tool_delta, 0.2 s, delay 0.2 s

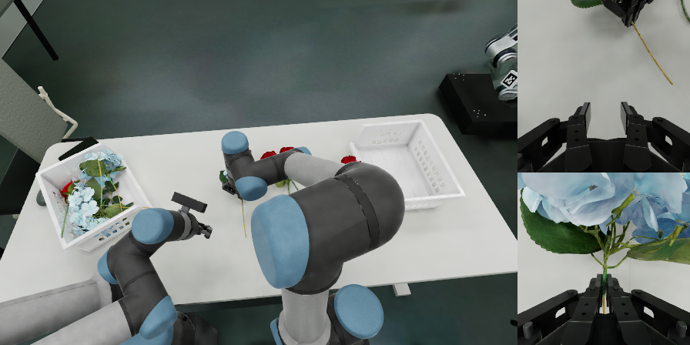R -78 898 522, 0 100 -1, 100 0 7, 4. L -197 825 369, 15 91 39, 92 2 -40, 36. Camera 976, -2 82 57, 100 2 0

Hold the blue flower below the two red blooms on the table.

R500500500500500500496 L524593538524526458501
